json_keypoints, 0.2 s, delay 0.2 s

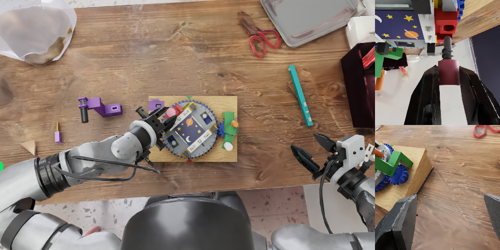R 199 -268 141, 76 46 -45, 39 -89 -25, 65. L 280 41 157, 60 -54 -59, 75 64 18, 19. Camera 106 9 737, 24 -1 -97, -5 -100 0
{"right": {"points": [107.3, -323.8, 195.4, 182.7, -230.7, 152.2, 215.6, -306.1, 130.7]}, "left": {"points": [207.8, 105.5, 227.7, 294.5, 53.1, 160.3, 264.9, 28.0, 153.3]}}

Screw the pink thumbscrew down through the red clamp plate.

{"right": {"points": [107.3, -323.6, 195.3, 182.5, -229.9, 152.4, 215.9, -306.6, 130.5]}, "left": {"points": [211.3, 104.9, 221.0, 292.0, 45.0, 154.6, 277.0, 32.4, 150.8]}}
